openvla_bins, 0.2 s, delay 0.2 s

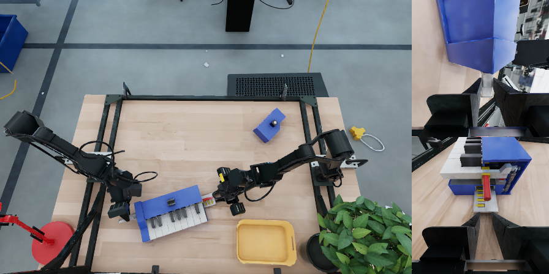R 46 240 987, -70 49 52, -30 -86 41, 21. L -293 299 928, 24 93 26, 18 22 -96, 20. Camera 1013, -2 -42 -91

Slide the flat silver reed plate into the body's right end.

122 129 127 128 128 128 65 128 128 128 128 128 128 22
